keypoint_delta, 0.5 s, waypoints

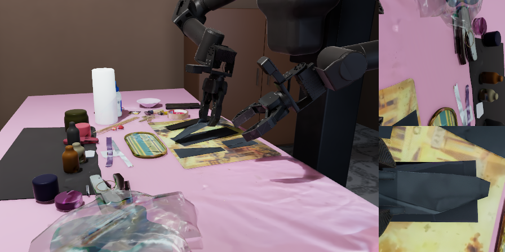R 64 350 1161, -18 98 -11, -54 0 84, 49. L 120 295 860, -81 59 -8, -11 -1 99, 108. Camera 407, 0 30 95, 100 0 0

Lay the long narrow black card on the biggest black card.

R499536499515504531535504500
